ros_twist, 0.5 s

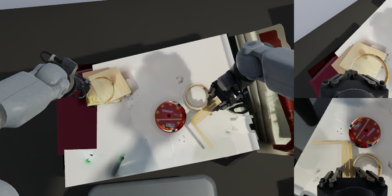R 456 -217 77, -14 25 -96, 86 51 0, 29. L 581 182 83, 32 -27 -91, -65 -76 0, 2. Camera 118 33 1376, 29 -3 -96, -10 -99 0

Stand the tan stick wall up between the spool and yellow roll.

right_twist: {linear: {x: 0.014, y: 0.068, z: 0.019}, angular: {x: -0.30, y: -0.25, z: 0.59}}
right_gripper: {position: 0.000}
left_twist: {linear: {x: 0.000, y: 0.000, z: 0.000}, angular: {x: 0.00, y: 0.00, z: 0.00}}
left_gripper: {position: 0.000}
